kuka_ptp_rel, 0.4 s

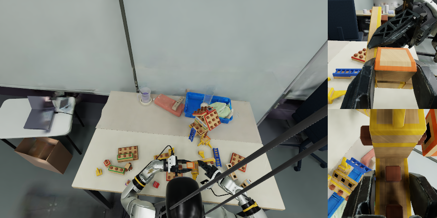R joints 25 -71 -25 -41 -39 -22 19, 250 -132 186, 74 57 -35, -2 55 84, 31. L joints -30 31 -28 -21 -43 22 -43, 230 -72 197, 4 -100 6, -100 -4 -2, 31. Camera -103 78 1016, 66 -1 -75, 2 -100 3

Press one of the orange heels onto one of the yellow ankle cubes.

R: PTP_REL {A1 -0.06, A2 -0.13, A3 0.00, A4 0.07, A5 0.10, A6 -0.05, A7 0.01}
R: GRIP(0.0)
L: PTP_REL {A1 0.20, A2 -0.74, A3 -0.86, A4 1.11, A5 1.10, A6 -1.08, A7 -0.20}
L: GRIP(0.0)
